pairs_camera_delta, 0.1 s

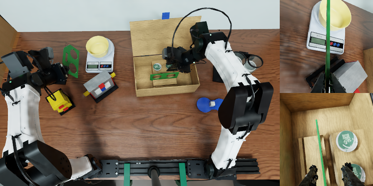R 133 -119 741, -61 22 76, 2 -96 29, 24. L -303 -101 674, 26 -40 88, 91 -19 -36, 3. Camera 799, -3 -35 -94

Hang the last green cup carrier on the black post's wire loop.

R: position x=+4 y=+12 z=+12 rotation rx=+1.9 ry=+2.2 rz=-4.6 grip=+1 | L: position x=-61 y=+2 z=+44 rotation rx=-1.1 ry=-15.3 rz=+13.6 grip=-3
